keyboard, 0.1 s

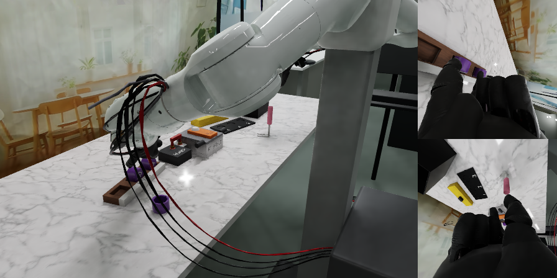R 245 301 1231, -10 92 -38, 98 3 -18, 32, tips 1 -116 201, 1 -160 200, -9 -122 125, 3 -126 100, 12 -121 79. L -217 409 838, -58 78 25, 38 -1 92, 49, tips -33 108 221, -26 168 203, -22 125 120, -8 126 111, 4 126 102. Camera 496, 0 39 92, 100 1 0

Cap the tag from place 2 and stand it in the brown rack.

R> z2 L> r1 z3
